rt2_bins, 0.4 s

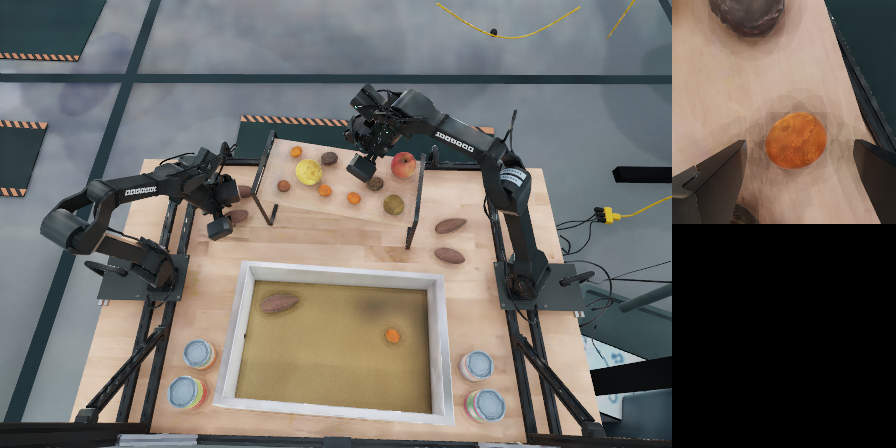R 284 -55 173, 16 30 -94, 89 -46 0, 56. L 188 312 32, 10 -33 -94, 95 31 -1, 62. Camera -321 7 1013, 45 1 -89, 2 -100 0

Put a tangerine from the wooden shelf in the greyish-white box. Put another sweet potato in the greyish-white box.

0 129 131 118 128 128 128 74 128 125 119 128 128 128 54
